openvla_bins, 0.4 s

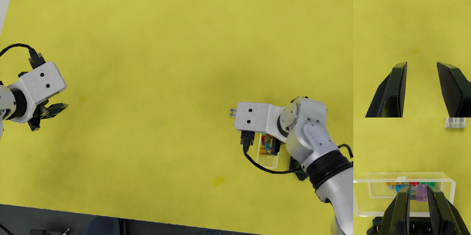R 175 33 984, -17 20 96, 17 -96 23, 17. L -208 -35 926, 47 -11 88, 48 87 -14, 31. Camera 992, 0 -21 -98

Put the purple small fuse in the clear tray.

128 128 128 128 128 128 0 128 128 128 128 128 128 100
